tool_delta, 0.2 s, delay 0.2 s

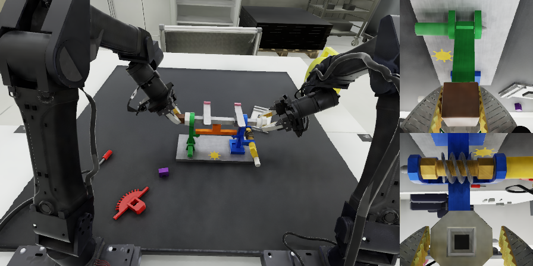R 211 390 509, -86 51 1, -2 -1 -100, 47. L -53 389 516, 54 84 -3, 2 2 100, 22. Camera 522, 2 65 76, 100 -4 0

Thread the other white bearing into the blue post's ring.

R512492485501499497499 L500500500500500500478
